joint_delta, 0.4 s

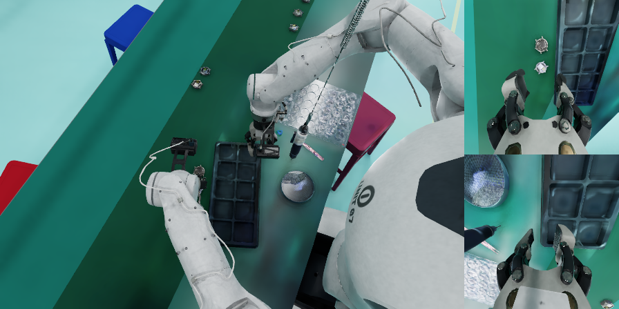R joints -13 -37 -19 -84 -75 -51 -1, 342 -224 45, -16 39 -91, 93 37 0, 41. L joints 39 -86 -41 -62 57 -32 -66, 485 -26 113, 14 -38 -91, -94 -34 0, 55. Camera 258 186 962, 16 -37 -92, -91 -41 0

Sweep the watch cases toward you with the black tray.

R507458435558489547449494 L500500500500500500500501
